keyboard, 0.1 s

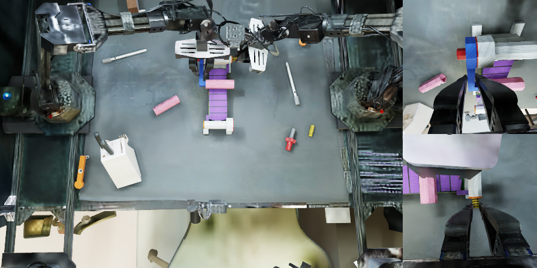R 103 966 417, -50 86 1, 2 0 100, 10. L -9 967 368, -1 97 -25, 100 0 -2, 11. Camera 1039, -1 98 18, 100 1 0

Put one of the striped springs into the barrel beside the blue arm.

R> a1 x10 L> x11
